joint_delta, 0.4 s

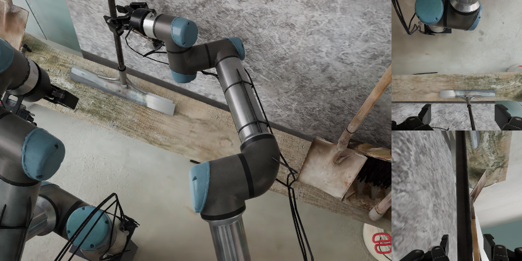R joints 127 -31 41 -157 -53 -11, 611 516 765, 18 88 -43, -95 27 16, 52. L joints 84 -124 80 -58 -88 -6, 212 425 1028, 21 1 -98, 0 100 1, 87. Camera -78 -40 1994, 33 13 -94, 38 -93 0

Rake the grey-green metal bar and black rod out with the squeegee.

R500502497501499500501
